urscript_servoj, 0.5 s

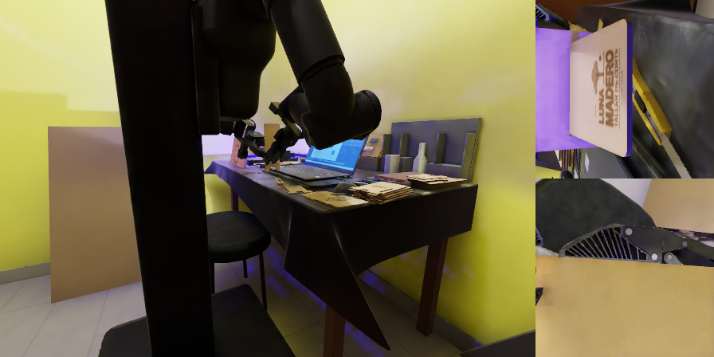R joints -17 -21 65 -130 23 52 63, 179 169 97, -20 69 -70, 93 35 8, 31. L joints 67 53 25 -130 -157 9 44, 201 195 114, 30 -82 -48, 94 34 0, 87. Camera -208 -630 198, 42 89 -20, 91 -43 0
servoj([-0.3002, -0.3662, 1.1396, -2.2763, 0.4056, 0.9099, 1.0972]) # right
rq_move(181) # right
servoj([1.1642, 0.9174, 0.4280, -2.2605, -2.7438, 0.1490, 0.7721]) # left
rq_move(49) # left

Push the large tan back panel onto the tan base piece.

servoj([-0.3029, -0.3619, 1.1466, -2.2766, 0.4119, 0.9161, 1.0933]) # right
rq_move(145) # right
servoj([1.1640, 0.9171, 0.4288, -2.2606, -2.7453, 0.1476, 0.7719]) # left
rq_move(144) # left
